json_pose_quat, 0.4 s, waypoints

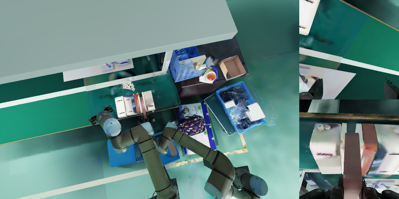R 622 395 192, 76 4 -64, -5 100 0, 22. L 652 679 415, 44 45 -78, -51 84 19, 88. Camera 461 381 1378, 22 -3 -97, -16 -99 0
{"right": {"position": [0.622, 0.395, 0.192], "rotation": [0.422, -0.023, 0.906, 0.009], "gripper": 0.022}, "left": {"position": [0.652, 0.679, 0.415], "rotation": [0.280, -0.224, 0.917, 0.174], "gripper": 0.088}}

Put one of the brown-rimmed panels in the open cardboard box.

{"right": {"position": [0.670, 0.297, 0.237], "rotation": [0.405, -0.026, 0.914, 0.005], "gripper": 0.000}, "left": {"rotation": [0.281, -0.225, 0.917, 0.174]}}
